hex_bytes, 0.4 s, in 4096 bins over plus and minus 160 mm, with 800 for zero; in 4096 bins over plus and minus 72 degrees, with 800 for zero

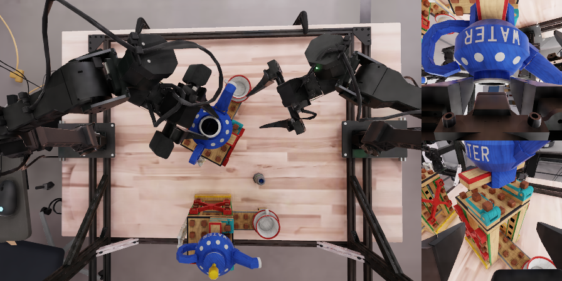R 85 582 75, -84 42 -34, -37 1 93, 79. L -32 491 31, 73 57 -38, 46 0 89, 46. Camera 850, -5 100 0, 100 5 0

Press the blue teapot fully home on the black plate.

80080080080080080000D8838018418018058039E3
